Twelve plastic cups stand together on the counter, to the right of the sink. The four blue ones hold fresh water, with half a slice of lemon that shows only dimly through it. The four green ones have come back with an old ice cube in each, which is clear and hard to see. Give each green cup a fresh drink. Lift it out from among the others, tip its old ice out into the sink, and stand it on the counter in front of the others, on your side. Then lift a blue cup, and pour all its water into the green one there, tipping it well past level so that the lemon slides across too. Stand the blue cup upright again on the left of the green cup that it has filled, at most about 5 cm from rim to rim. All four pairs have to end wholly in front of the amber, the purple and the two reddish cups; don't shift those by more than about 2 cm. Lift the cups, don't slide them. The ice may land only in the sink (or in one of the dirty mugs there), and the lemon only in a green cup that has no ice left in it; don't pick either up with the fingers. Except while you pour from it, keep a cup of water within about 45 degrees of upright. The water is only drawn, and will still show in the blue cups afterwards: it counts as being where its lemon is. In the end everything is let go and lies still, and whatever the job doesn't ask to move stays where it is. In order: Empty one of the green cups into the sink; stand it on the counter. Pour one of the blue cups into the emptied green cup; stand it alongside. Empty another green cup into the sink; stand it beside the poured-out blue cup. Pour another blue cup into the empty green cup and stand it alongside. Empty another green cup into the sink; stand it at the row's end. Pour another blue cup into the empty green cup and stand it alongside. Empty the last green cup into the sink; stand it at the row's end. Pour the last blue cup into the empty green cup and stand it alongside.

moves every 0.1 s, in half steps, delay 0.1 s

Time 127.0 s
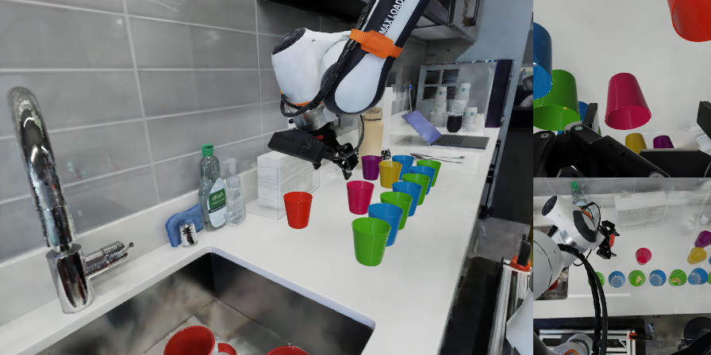C518 R536560433534587537434494575088e578428344

R583526714e483550620
R642524743508502492500e489564627
R693522748513500484500e494576630
R647512688511496485500e495560596
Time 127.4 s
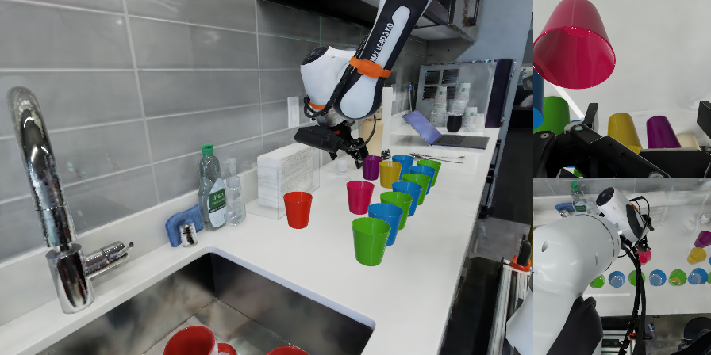C518 R552563464535586537438492578088e576434361

R684508691511494479500e500570599
R699500675511492470500e503574594
R712486667512490466500e504576588
R689482642510490467500e507570577
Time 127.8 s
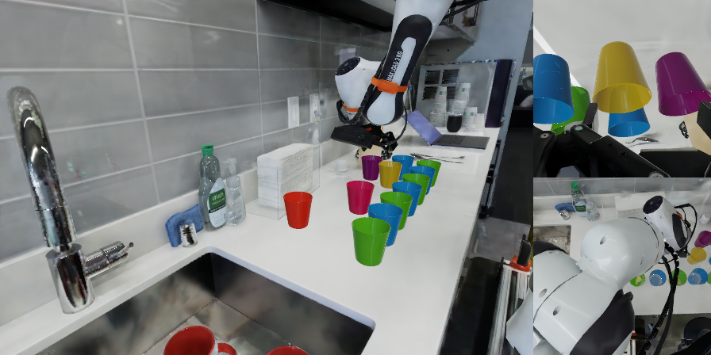C518 R590563496545579541438494579088e578444376

R625486602506490474500e504556557
R551494563502490483500e496536534
R499496537502490491500
R476496520501492496500
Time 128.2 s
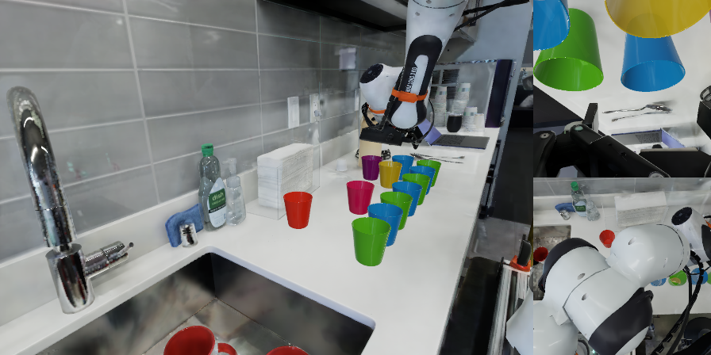C518 R614561509554572544437499578088e580451385

R474494513501492498500
R477494508500494498500
R479494507500494498500
R483496504
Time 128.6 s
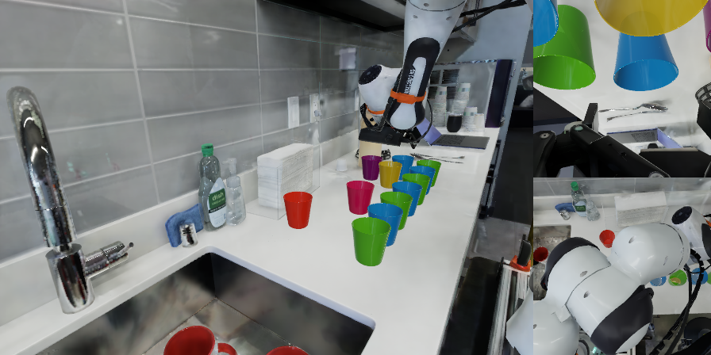C518 R613561511553571545436500577088e579452386

R488498503
R494500500
hold
hold
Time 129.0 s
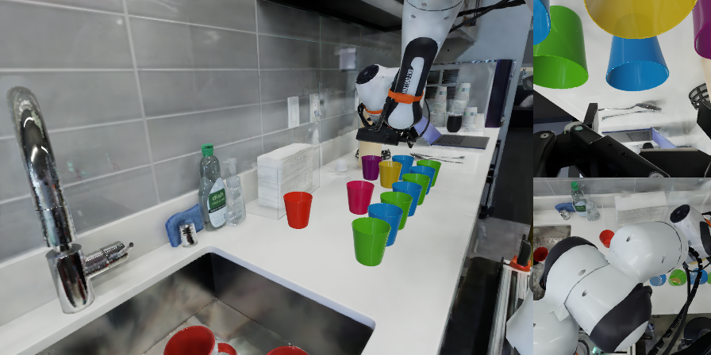C518 R610561512553571546434500575088e578453386

hold
R502520508500514500500
R502538516500526500500
R508562525500532500500
R512582532500530500500
R523582533502524501500
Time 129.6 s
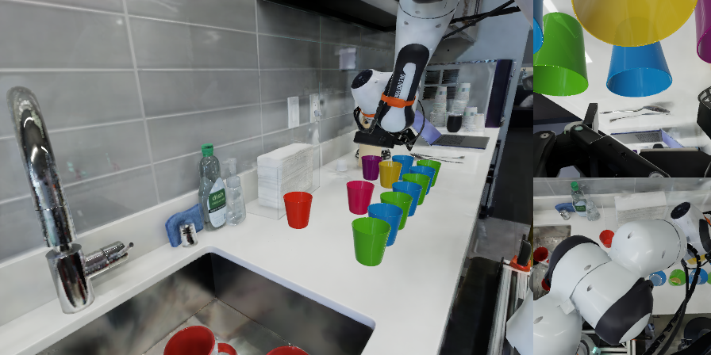C518 R611565514557571542440502580088e577457389

R535574530502516501500
R544552528503512503500
R548532525503510503500
R541516523503510505500
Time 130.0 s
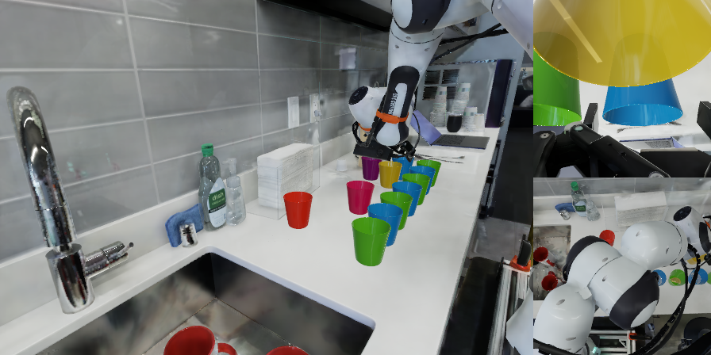C518 R616575517560570538444503583088e577465395

R531510517503508505500
R517508512502506508500
R506508507502504508500
R499510504502504508500
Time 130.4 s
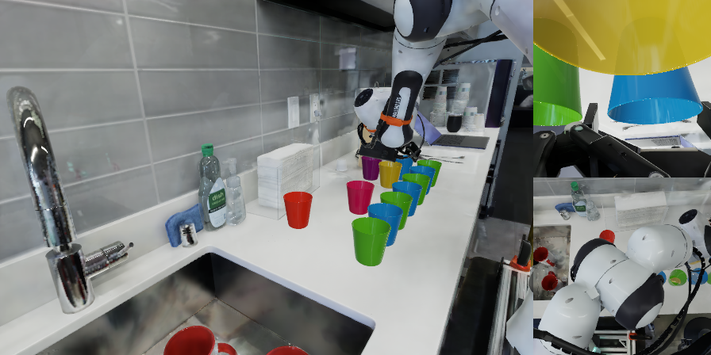C518 R621576519562569538446502584088e579468396

R497510503501502506500
R497510503501502506500
R497508503501504506500
R499506502501504506500
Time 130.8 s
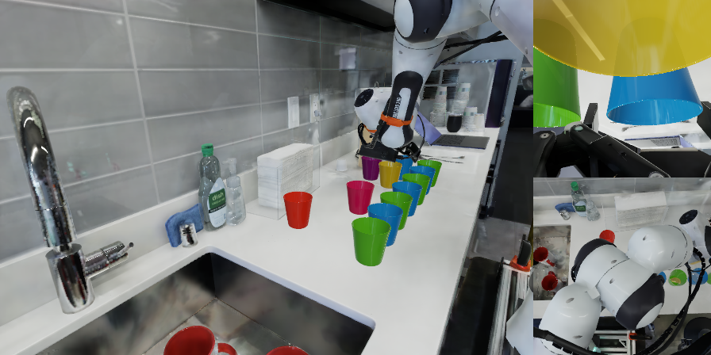C518 R621576519561569538446502584088e579468397

R500504502
R500502502499500502460
R500502500499500502460
R500500500498500500460
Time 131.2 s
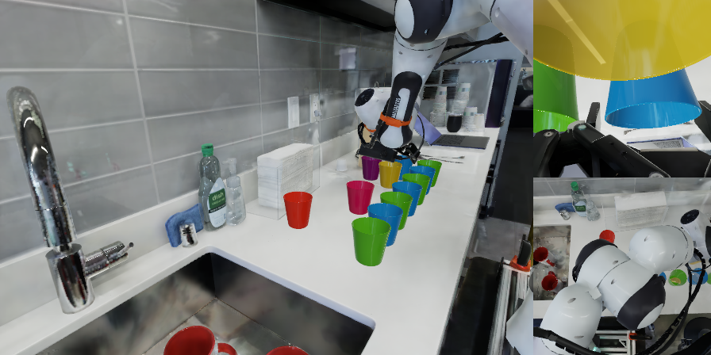C518 R621577520560571537447500585081e580469397

R500500498498500500460
R500492498500498498460
R498482499500498498460
R498460499
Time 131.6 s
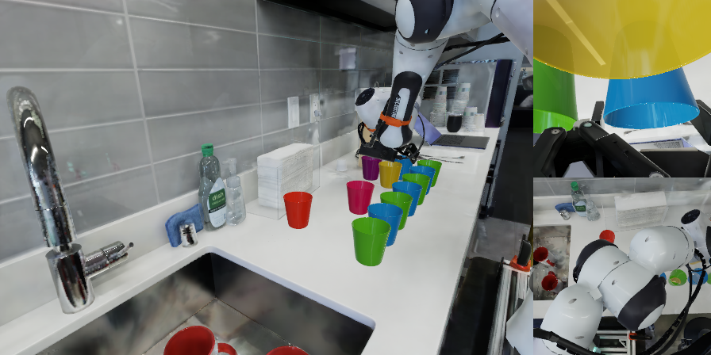C518 R621577520560571537447500585078e580469397

R498438499
R497406497
R498382492
R491372471496504501490
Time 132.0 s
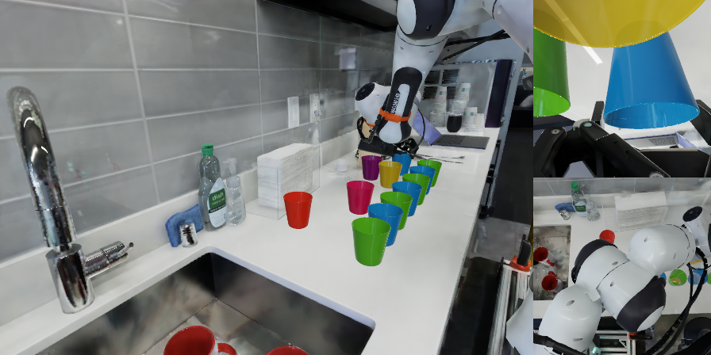C518 R620573522559571539446499584078e580467396

R483372449492506500490
R467396411488506503490
R453418380484506504490
R437448343483506504490
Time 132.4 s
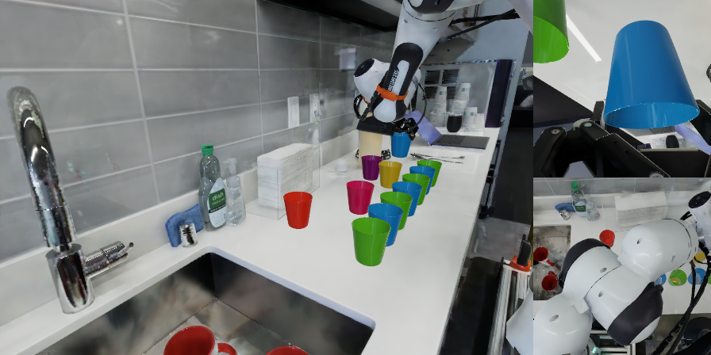C518 R617554521559571539446499584078e581457390

R424468315479508505490
R417480296479508505490
R415484288479510507490
R419484285482510509490
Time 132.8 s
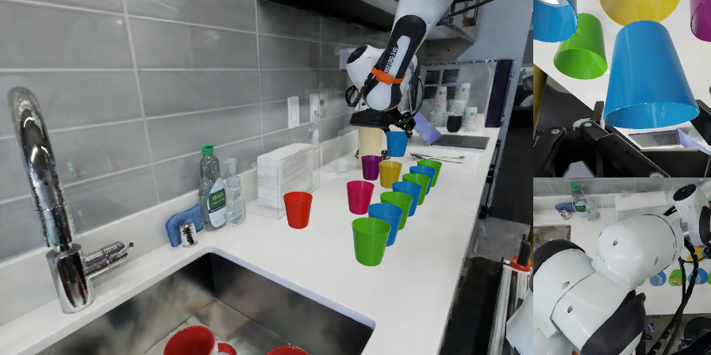C518 R606551503557576532446505584078e579446379

R423484284482510509490
R425482286484512508490
R428482287483512506490
R428482289483512506490
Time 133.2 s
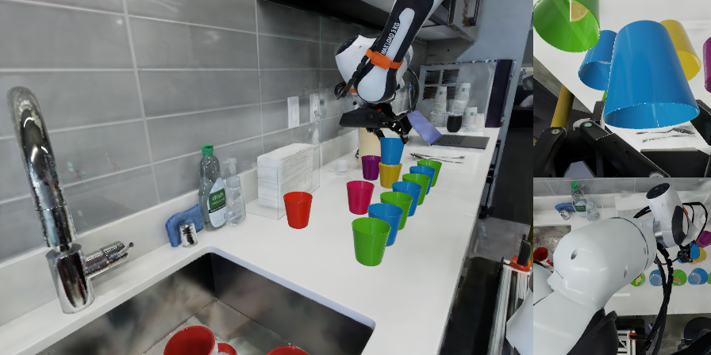C518 R592551479554581523448510585078e580436365

R429482293485510506490
R432482296485510506490
R432482298485510506490
R435484300485512506490
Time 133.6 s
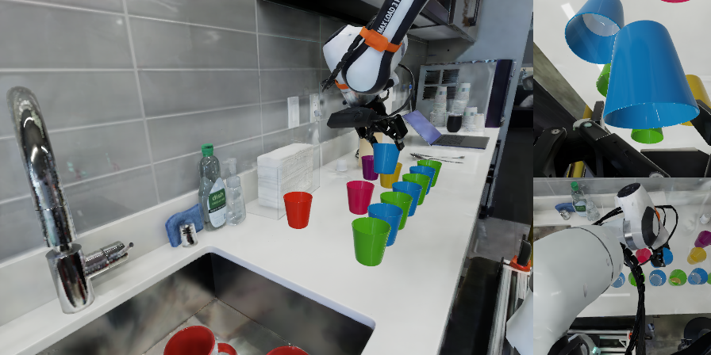C518 R578551454550585515449516584078e582429351

R437484301487512505490
R438484305486510503490
R441486307486510503490
R441486309486510503490
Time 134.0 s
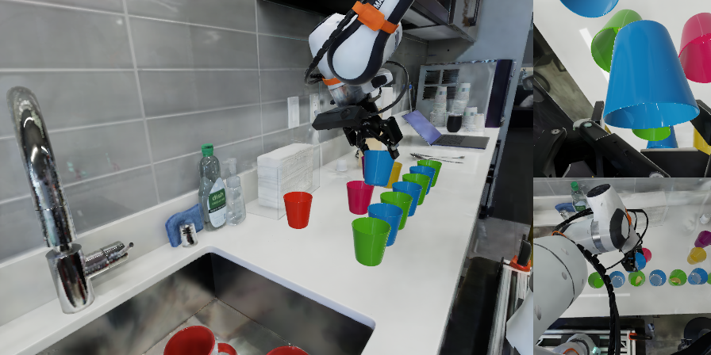C518 R564551429547588505450521584078e584426339

R444486312488510503490
R445486314488510503490
R445486316488510503490
R452488326488510503490
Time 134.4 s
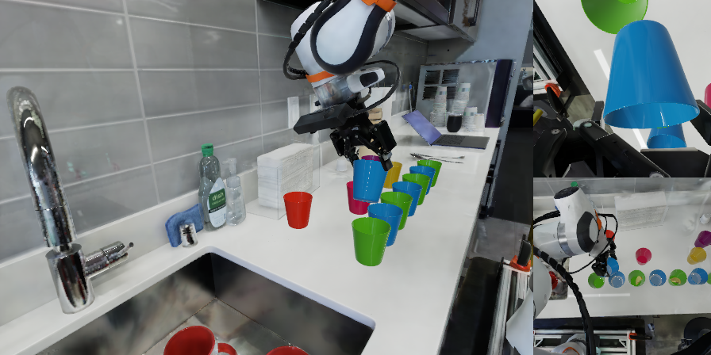C518 R551551405543590497451526583078e588424330

R459488339490510502490
R471488361492510500490
R480488379494510500490
R500490418497510497490
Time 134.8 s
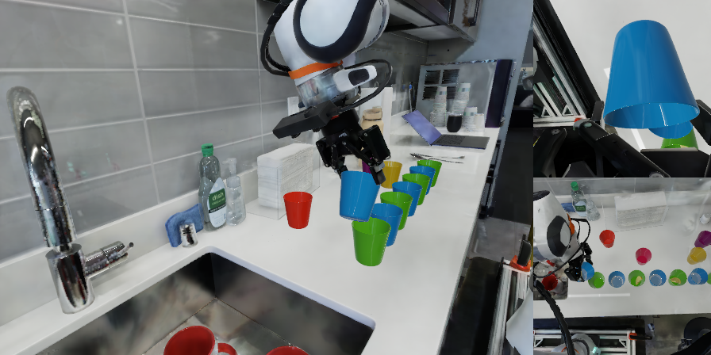C518 R539550383539591490451530582078e590424324

R516490449499510496490
R527492468501508496490
R529492476501508496490
R530492478501508496490
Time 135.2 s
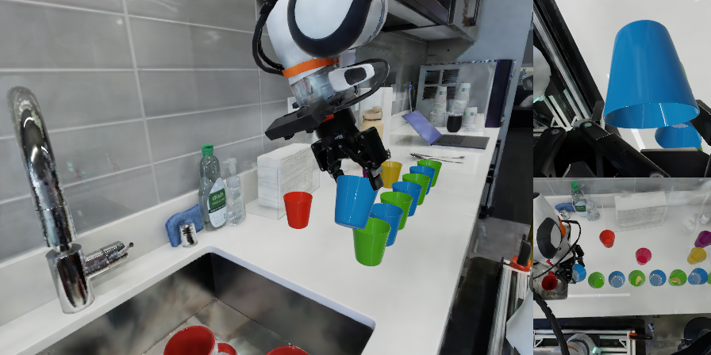C518 R536550378538592489451531581078e591424323

R530492478501508496490
R524492481501506496490
R517492487
R508494492
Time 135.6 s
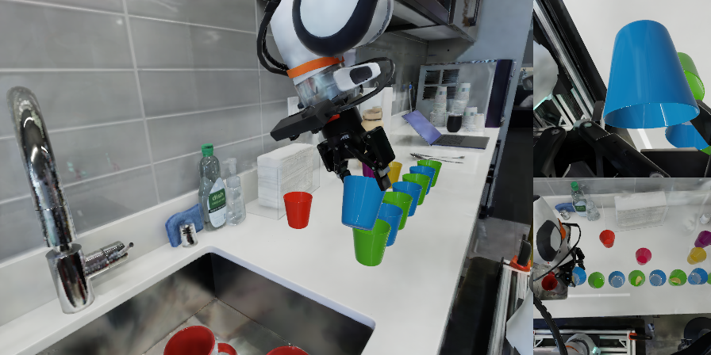C518 R540549376540591487454532583078e593424321

hold
hold
R499502502
R497504505
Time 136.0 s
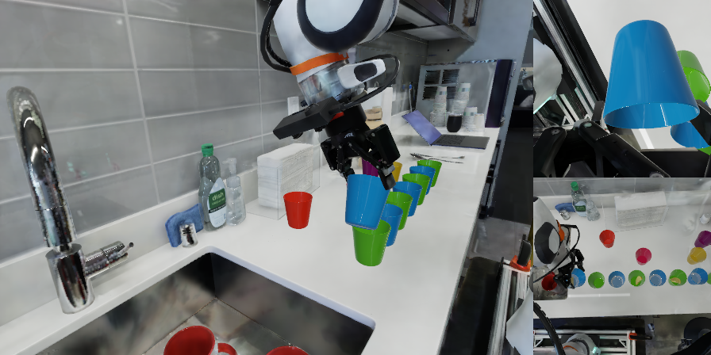C518 R540549374540591488454531583078e595424320

R497504505
R497504505
R497504505
R497504505
R497502505
R497502505
R497500505
R495500505
R495498505
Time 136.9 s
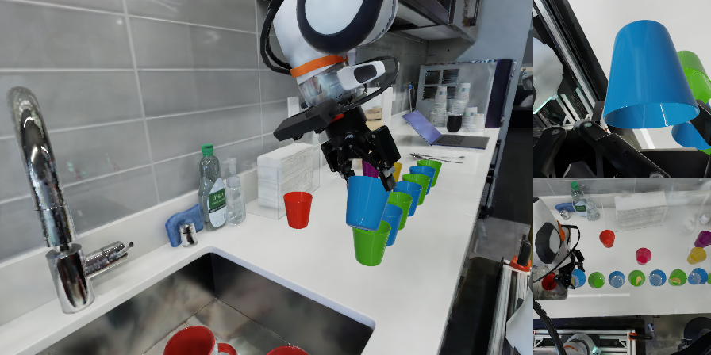C518 R541549374540591487454532583078e595424321

R497498505
R499498504
hold
hold
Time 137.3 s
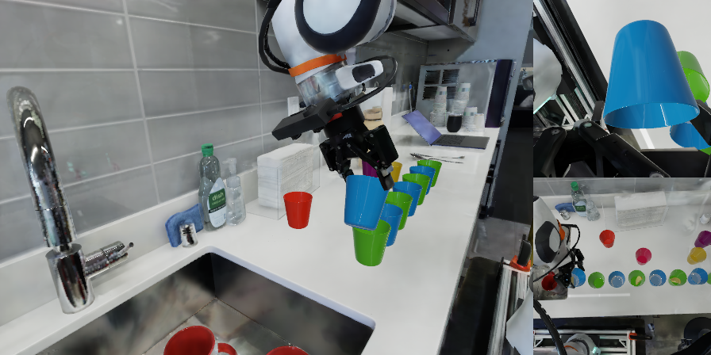C518 R540549375540591487454532583078e594424321

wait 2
R503506503491500506490
R503510503481500513490
R503518505466500521490
R499526502456500530490
R497532505445500537490
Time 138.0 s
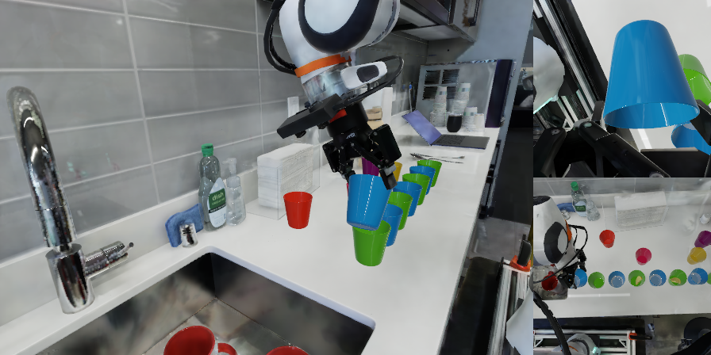C518 R542550375536591479453537580078e594424323

R494538508440500540490
R495542512439500542490
R495546514437500543490
R495542514436498541490
